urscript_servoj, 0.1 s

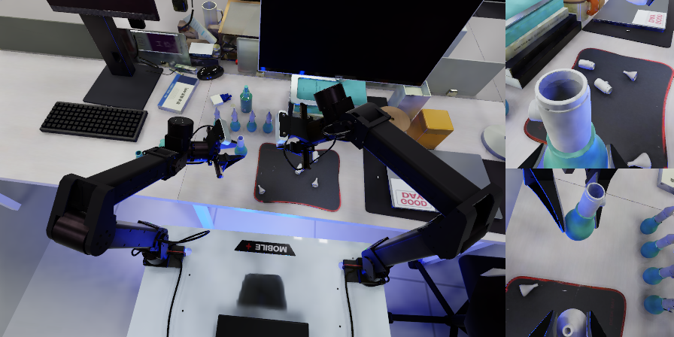R joints 34 83 77 -45 -30 -56, 270 -23 217, 14 71 -69, 96 7 26, 20. L joints -14 71 33 9 52 28, 279 93 149, 30 -90 -32, -95 -32 0, 38. Camera -156 32 819, 49 2 -87, 7 -100 1
servoj([0.5892, 1.4503, 1.3370, -0.7818, -0.5205, -0.9841]) # right
rq_move(198) # right
servoj([-0.2518, 1.2381, 0.5819, 0.1490, 0.9013, 0.4807]) # left
rq_move(145) # left

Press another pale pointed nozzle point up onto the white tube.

servoj([0.6553, 1.5904, 1.5533, -0.8923, -0.5209, -1.0742]) # right
rq_move(255) # right
rq_move(255) # left
